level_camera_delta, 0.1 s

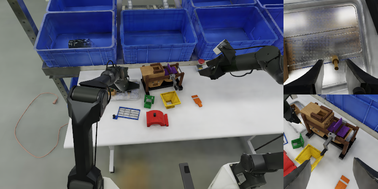R 265 480 526, -58 64 50, 65 0 76, 59. L -79 700 589, 16 93 34, 98 -11 -15, 29. Camera 733, 0 78 63, 100 0 0

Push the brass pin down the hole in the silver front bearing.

R500500500500500500501 L503499503501500500501
